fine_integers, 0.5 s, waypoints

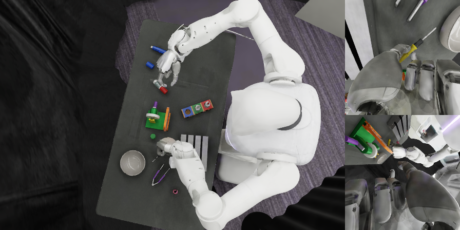R 469 -143 241, -20 75 -62, -96 -28 -2, 20, tips -49 -74 197, -47 -102 194, -28 -72 101, -7 -73 95, 13 -82 86. L 456 168 47, 31 40 -87, 83 -56 3, 10, tips -43 80 191, -43 98 191, -26 75 101, -7 77 96, 12 80 85. Camera 393 244 1402, 3 -20 -98, -99 -14 0
46866,-14300,24130,-19513,14486,9171,2011,-4852,-7413,19685,-4694,-10191,19404,-2796,-7198,10119,-715,-7295,9496,1341,-8151,8629,45565,16791,4729,-25092,-13422,-6955,973,-4303,8042,19050,-4345,9843,19062,-2579,7510,10105,-684,7744,9620,1247,8008,8545

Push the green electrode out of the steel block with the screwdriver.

46867,-14299,24130,-19527,14469,9167,2292,-4830,-7466,19664,-4668,-10117,19372,-2797,-7201,10116,-715,-7295,9496,1340,-8152,8628,45476,16588,3202,-25065,-13364,-7104,0,-4326,7993,19081,-4348,9855,19069,-2577,7507,10109,-683,7742,9622,1247,8008,8545
